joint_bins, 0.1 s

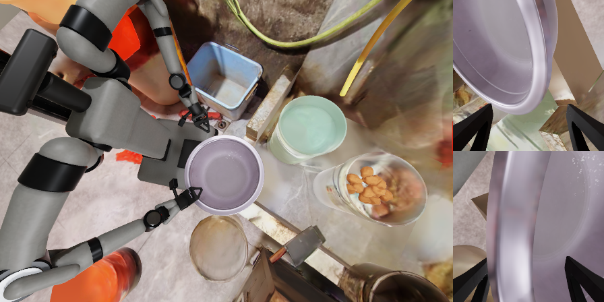R joints -51 89 -99 -120 -44 -5 -4, 232 -218 303, 34 43 -84, 64 54 54, 65. L joints -80 71 -128 -129 -47 18 -1, 238 105 366, 45 -49 -75, -33 68 -65, 65. Camera 465 -149 1063, -16 21 -97, 98 17 -12

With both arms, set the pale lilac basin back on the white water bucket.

129 128 126 126 125 135 129 202 133 125 130 130 129 131 128 201
